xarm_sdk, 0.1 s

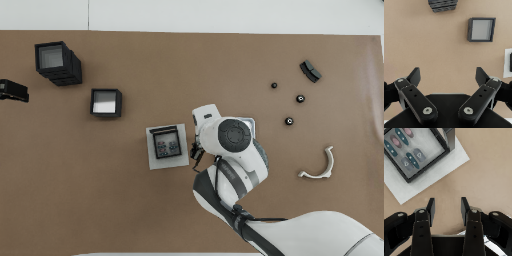R 514 -36 59, 8 18 -98, 90 -44 -1, 39. L 581 421 315, 3 -1 -100, 0 -100 1, 88. Camera 427 7 886, 15 -3 -99, 0 -100 3
right.set_servo_cartesian([513.8, -35.7, 58.5, -179.6, -11.1, 63.7])
right.set_gripper_position(379)
left.set_servo_cartesian([581.3, 420.9, 315.3, 179.3, -1.9, 0.0])
left.set_gripper_position(850)

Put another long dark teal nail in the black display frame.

right.set_servo_cartesian([500.0, -77.3, 63.6, -179.7, -15.3, 76.7])
right.set_gripper_position(376)
